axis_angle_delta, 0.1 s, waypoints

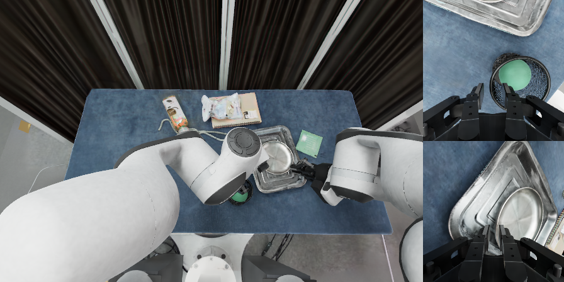R 417 -305 34, 35 49 -80, 46 65 60, 14. L 356 -62 107, -1 1 -100, -85 -52 1, 28. Camera 187 -10 854, 38 2 -92, 2 -100 -2

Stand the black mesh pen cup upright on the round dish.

right position: -1.0 -1.0 6.0; rotation: 0.86 -0.50 -0.12 2.9
left position: 0.4 -0.6 -0.9; rotation: -0.36 -0.91 0.20 1.2; gripper: 2.8
